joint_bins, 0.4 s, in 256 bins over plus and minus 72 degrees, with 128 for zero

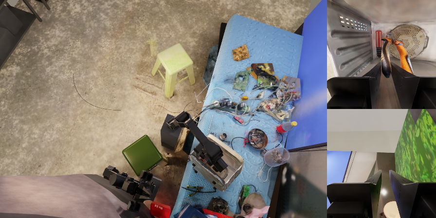R joints 1 4 51 -1 1 0, 46 -229 521, 69 0 73, 1 -100 -1, 15. L joints -30 98 97 -85 0 -97, 278 69 191, 7 -5 -100, 92 -39 9, 16. Camera 72 -128 1578, -11 27 -96, 92 38 0

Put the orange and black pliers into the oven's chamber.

128 128 128 128 128 128 44 129 129 127 130 133 129 36
